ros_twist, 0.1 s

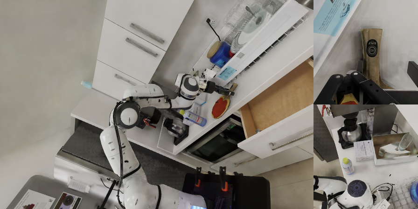R 656 -151 20, 15 -21 -97, -75 -67 3, 72. Camera 0 -766 542, 49 86 -16, 30 -34 -89

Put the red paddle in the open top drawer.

twist: {linear: {x: -0.052, y: -0.045, z: 0.000}, angular: {x: 0.00, y: 0.00, z: 0.00}}
gripper: {position: 0.073}
